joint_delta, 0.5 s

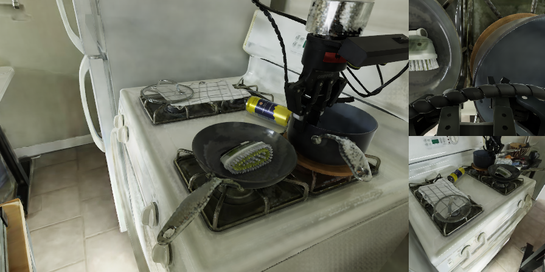R joints -12 22 0 -91 0 114 -93, 657 -139 128, 1 1 -100, 99 -17 1, 31. Camera 234 -362 354, 51 68 -53, 81 -58 4

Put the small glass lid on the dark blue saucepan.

R515474506568488399506499
